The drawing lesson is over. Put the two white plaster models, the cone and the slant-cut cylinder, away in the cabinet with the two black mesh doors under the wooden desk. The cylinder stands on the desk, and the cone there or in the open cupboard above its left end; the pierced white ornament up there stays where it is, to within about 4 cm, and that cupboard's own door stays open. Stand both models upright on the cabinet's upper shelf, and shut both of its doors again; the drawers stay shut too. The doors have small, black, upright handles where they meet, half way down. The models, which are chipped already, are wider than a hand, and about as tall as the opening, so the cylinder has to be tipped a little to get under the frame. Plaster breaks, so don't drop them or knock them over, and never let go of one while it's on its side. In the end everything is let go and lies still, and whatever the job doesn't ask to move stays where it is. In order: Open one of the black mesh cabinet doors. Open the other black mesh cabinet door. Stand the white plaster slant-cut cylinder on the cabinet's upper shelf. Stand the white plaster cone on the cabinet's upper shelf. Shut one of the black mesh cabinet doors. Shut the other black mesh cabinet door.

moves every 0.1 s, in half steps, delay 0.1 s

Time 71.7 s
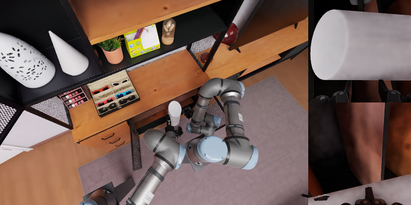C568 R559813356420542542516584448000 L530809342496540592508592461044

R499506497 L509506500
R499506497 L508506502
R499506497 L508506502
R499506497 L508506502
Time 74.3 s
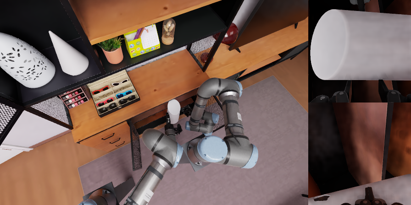C568 R557816363419542542517584448000 L529813348495539592508592462044

R482490536502494501500 L496492537501498498500
R482486538 L495490538
R483488532 L498490533503498499500
R482486533504496502500 L497488535
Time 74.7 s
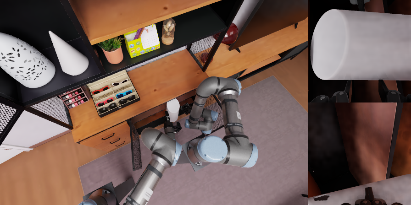C568 R556816367419542541518584449000 L527812352494539592509592462044

R481484535504496502500 L496486537504498500500
R479482539505494503500 L493486537506498501500
R481484531505494503500 L496488532
R480486532505494503500 L495488534506498501500
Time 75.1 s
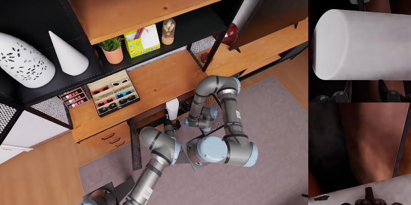C568 R554815371418541540518585451000 L526811356492537593509593464044

R479486534507494504500 L493488533508498502500
R475486537509494505500 L491488536508498502500
R478486531507494504500 L494488531508498502500
R477490533509494505500 L493492533508498502500
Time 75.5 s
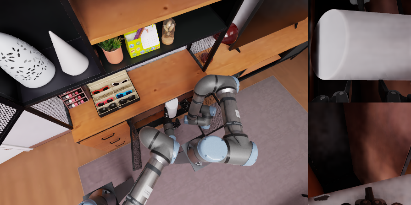C568 R552813376417539540519586453000 L524810359490535593509594466044

R477492533508494507500 L493494533510498503500
R475494537510492508500 L491496536511496504500
R477496529508494507500 L493498530509498505500
R476500528510494508500 L490500531509496505500
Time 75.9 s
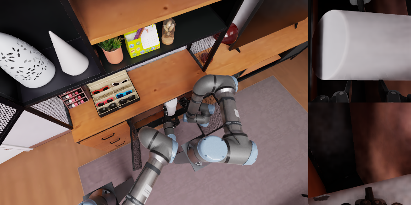C568 R550813381416536540518588457000 L523810363488531594508595470044

R475500529510494508500 L489502533511496506500
R473502533511494509500 L488504534511496506500
R477502526510494508500 L491504529509498505500
R476500528511494506500 L488504530510498503500
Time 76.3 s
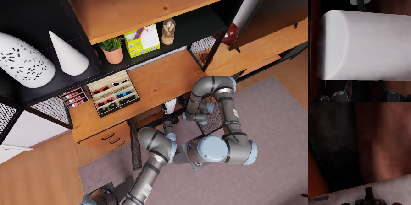C568 R548813385414533540516591461000 L521810367486527595506596474044

R473500528509494505500 L487504532510498503500
R472500530510494503500 L486504533510498503500
R475500525510494503500 L488504530510498503500
R475500525510494503500 L488504530511498501500
